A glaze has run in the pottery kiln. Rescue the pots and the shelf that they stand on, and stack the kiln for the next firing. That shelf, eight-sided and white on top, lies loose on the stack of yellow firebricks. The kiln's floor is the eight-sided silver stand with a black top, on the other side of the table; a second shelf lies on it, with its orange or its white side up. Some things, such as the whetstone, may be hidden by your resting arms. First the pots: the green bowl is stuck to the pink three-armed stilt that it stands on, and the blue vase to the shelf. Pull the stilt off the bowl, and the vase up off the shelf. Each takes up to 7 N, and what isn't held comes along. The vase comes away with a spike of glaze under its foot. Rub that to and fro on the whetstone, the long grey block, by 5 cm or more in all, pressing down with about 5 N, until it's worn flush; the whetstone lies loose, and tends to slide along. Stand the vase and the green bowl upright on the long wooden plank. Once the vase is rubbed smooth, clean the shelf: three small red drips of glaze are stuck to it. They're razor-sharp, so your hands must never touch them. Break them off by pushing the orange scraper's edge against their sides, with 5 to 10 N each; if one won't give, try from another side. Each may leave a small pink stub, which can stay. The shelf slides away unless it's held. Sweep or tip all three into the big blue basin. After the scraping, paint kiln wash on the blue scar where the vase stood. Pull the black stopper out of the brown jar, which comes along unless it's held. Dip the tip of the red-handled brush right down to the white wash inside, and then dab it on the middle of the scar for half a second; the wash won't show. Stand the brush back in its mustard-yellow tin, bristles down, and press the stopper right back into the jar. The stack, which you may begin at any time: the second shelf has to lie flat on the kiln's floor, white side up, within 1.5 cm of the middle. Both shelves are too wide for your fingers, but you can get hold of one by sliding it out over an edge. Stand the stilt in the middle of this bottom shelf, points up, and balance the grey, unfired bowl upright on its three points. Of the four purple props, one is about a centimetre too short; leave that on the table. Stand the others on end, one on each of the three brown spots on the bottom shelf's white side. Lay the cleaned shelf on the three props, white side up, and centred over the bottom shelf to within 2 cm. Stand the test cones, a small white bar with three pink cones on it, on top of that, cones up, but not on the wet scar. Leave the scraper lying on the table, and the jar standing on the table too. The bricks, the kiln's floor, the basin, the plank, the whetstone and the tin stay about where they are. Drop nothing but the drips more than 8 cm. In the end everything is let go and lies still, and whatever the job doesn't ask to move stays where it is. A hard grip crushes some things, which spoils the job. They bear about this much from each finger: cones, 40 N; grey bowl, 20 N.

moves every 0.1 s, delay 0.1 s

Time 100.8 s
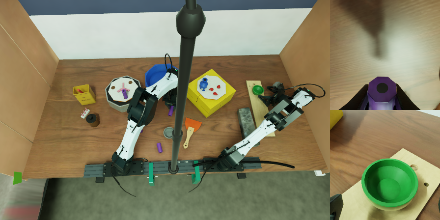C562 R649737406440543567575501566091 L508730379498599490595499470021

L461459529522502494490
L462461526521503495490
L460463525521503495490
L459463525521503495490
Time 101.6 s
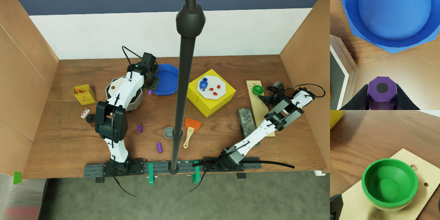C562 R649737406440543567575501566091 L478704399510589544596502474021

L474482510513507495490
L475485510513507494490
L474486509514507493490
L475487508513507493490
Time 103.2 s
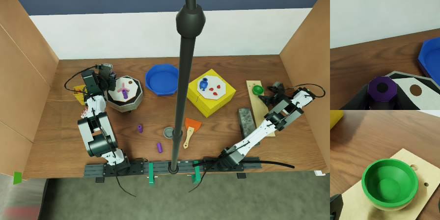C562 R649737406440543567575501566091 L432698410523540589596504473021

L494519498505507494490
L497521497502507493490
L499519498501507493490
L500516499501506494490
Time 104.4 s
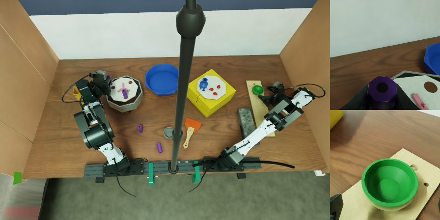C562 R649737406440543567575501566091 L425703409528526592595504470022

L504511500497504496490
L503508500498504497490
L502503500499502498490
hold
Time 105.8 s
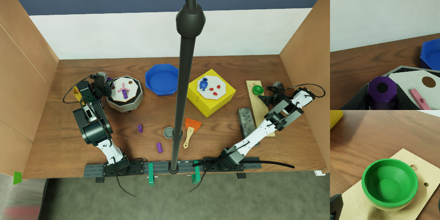C562 R649737406440543567575501566091 L426708409532527591594501467022

L501510497
L501510497
L501509497
L501509497
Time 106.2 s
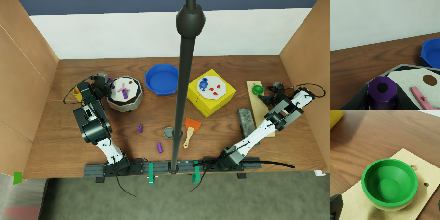C562 R649737406440543567575501566092 L426710409532527591594500467022

L501508497
L501508497
L501507497
L501507497
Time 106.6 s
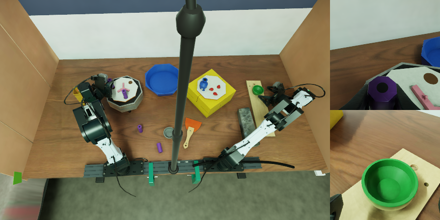C562 R649737406440543567575501566092 L426711409532527591594500467022

L501507497
L501506497
L501506497
L501505498
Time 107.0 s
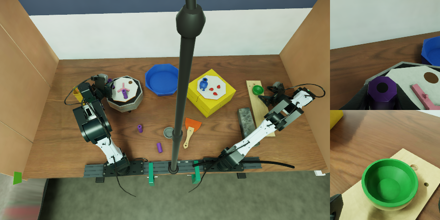C562 R649737406440543567575501566092 L426711409532527591594500467022

L501505497
L501504498
L500502499
hold
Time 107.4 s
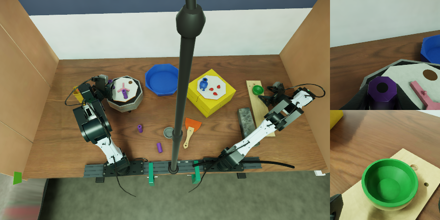C562 R649737406440543567575501566092 L426712409532527591594500467022

hold
L500500500500500500527
L500500500500500500527
L500500500500500500518
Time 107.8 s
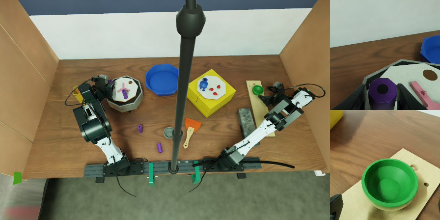C562 R649737406440543567575501566092 L426712409532527591594500467047

hold
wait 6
L497489496501500501500
L495478493502499502500
L493480485502499502500
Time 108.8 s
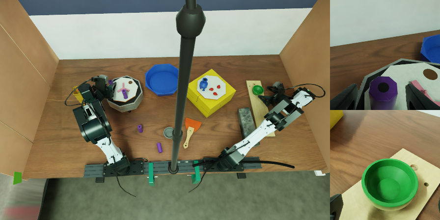C562 R649737406440543567575501566092 L425713408531529590595498468047

L494481480504501503500
L495490476503502502500
L497496475502503501500
L507496470499504504506
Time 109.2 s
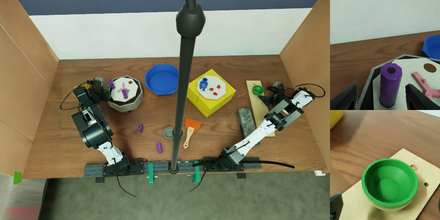C562 R649737406440543567575501566092 L422711401529528591595498470047

L516495464497505506506
L520492463497506509500
L521492464498507510507
L522495464497507511507
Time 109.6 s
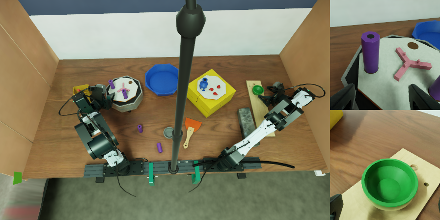C562 R649737406440543567575501566092 L427713389531539587595496468056

L522496465497507511500
L523496468498507511507
L525497470498507511507
L527500470496506511500
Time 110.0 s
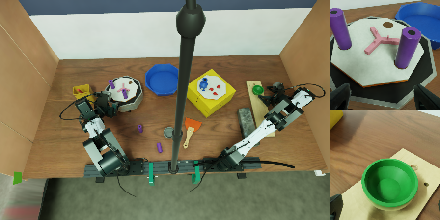C562 R649737406440543567575501566092 L435714376534548581593497463066

L518499480498505510500
L519499481498505510507
L522503476495504509507
L527503471494504509500
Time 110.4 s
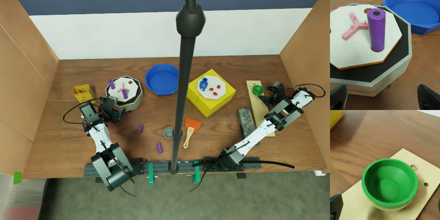C562 R649737406440543567575501566092 L443715368535555576591499459072

L528503473494504510507
L529505474493504509507
L528507475492503508500
L528507476491501508507
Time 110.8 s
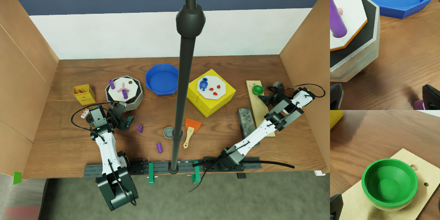C562 R649737406440543567575501566092 L454716358536563568588503452079

L529507477491499507507
L527508478490498507500
L526507482490495506507
L527505485490494507507
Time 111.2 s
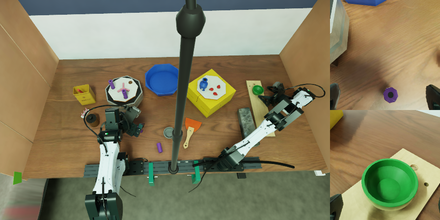C562 R649737406440543567575501566092 L468719350537572558582503444089

L526501489491493507500
L525500493492491506506
L526497498494491506506
L529495499496492505500
